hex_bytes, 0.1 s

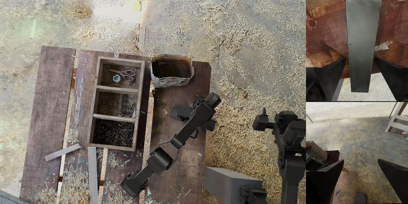R 471 1186 120, 8 64 76, 99 1 -12, 86. L 197 1461 117, -2 100 -2, 35 2 94, 74. Camera 1480, 1 99 13, 100 -1 0

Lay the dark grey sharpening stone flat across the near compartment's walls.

8008008008008008000008077FF7FE7FD8127FF9C9
